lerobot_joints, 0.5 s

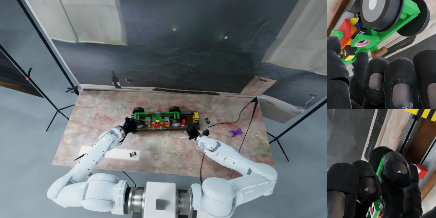R joints -43 -28 5 -100 -120 9 1, 499 -206 126, 70 -27 -66, -46 -88 -12, 30, tips -32 -121 202, -7 -161 190, -6 -127 125, 12 -123 117, 18 -112 91. L joints 90 -35 -71 -112 60 -10 -8, 451 179 190, 15 -46 -88, 91 -27 30, 29, tips -10 128 210, 7 154 199, 4 121 123, 13 120 110, 29 119 94. Camera -91 -23 1274, 54 3 -84, 5 -100 0
{"right_j1.pos": -43.3, "right_j2.pos": -27.7, "right_j3.pos": 5.4, "right_j4.pos": -100.2, "right_j5.pos": -120.1, "right_j6.pos": 9.3, "right_j7.pos": 1.1, "right_grip.pos": 31, "right_thumb_x.pos": -32.4, "right_thumb_y.pos": -121.1, "right_thumb_z.pos": 201.7, "right_index_x.pos": -7.5, "right_index_y.pos": -160.7, "right_index_z.pos": 190.2, "right_middle_x.pos": -6.5, "right_middle_y.pos": -127.1, "right_middle_z.pos": 124.6, "right_ring_x.pos": 12.3, "right_ring_y.pos": -123.0, "right_ring_z.pos": 116.7, "right_little_x.pos": 18.3, "right_little_y.pos": -112.1, "right_little_z.pos": 91.2, "left_j1.pos": 90.2, "left_j2.pos": -34.6, "left_j3.pos": -71.2, "left_j4.pos": -112.5, "left_j5.pos": 59.9, "left_j6.pos": -9.8, "left_j7.pos": -7.9, "left_grip.pos": 33, "left_thumb_x.pos": -10.4, "left_thumb_y.pos": 127.7, "left_thumb_z.pos": 210.5, "left_index_x.pos": 7.2, "left_index_y.pos": 154.2, "left_index_z.pos": 199.4, "left_middle_x.pos": 4.2, "left_middle_y.pos": 120.8, "left_middle_z.pos": 123.3, "left_ring_x.pos": 12.6, "left_ring_y.pos": 119.8, "left_ring_z.pos": 110.0, "left_little_x.pos": 28.6, "left_little_y.pos": 118.6, "left_little_z.pos": 94.4}

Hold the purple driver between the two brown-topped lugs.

{"right_j1.pos": -44.6, "right_j2.pos": -23.9, "right_j3.pos": 6.9, "right_j4.pos": -97.7, "right_j5.pos": -113.0, "right_j6.pos": 10.8, "right_j7.pos": 0.1, "right_grip.pos": 30, "right_thumb_x.pos": -32.4, "right_thumb_y.pos": -121.1, "right_thumb_z.pos": 201.7, "right_index_x.pos": -7.5, "right_index_y.pos": -160.8, "right_index_z.pos": 190.2, "right_middle_x.pos": -6.6, "right_middle_y.pos": -127.1, "right_middle_z.pos": 124.5, "right_ring_x.pos": 12.3, "right_ring_y.pos": -123.0, "right_ring_z.pos": 116.7, "right_little_x.pos": 18.3, "right_little_y.pos": -112.1, "right_little_z.pos": 91.2, "left_j1.pos": 90.2, "left_j2.pos": -34.6, "left_j3.pos": -71.2, "left_j4.pos": -112.5, "left_j5.pos": 59.9, "left_j6.pos": -9.8, "left_j7.pos": -7.9, "left_grip.pos": 34, "left_thumb_x.pos": -10.4, "left_thumb_y.pos": 127.7, "left_thumb_z.pos": 210.5, "left_index_x.pos": 7.6, "left_index_y.pos": 153.5, "left_index_z.pos": 198.9, "left_middle_x.pos": 4.2, "left_middle_y.pos": 120.8, "left_middle_z.pos": 123.3, "left_ring_x.pos": 12.6, "left_ring_y.pos": 119.8, "left_ring_z.pos": 109.9, "left_little_x.pos": 28.4, "left_little_y.pos": 118.7, "left_little_z.pos": 94.2}
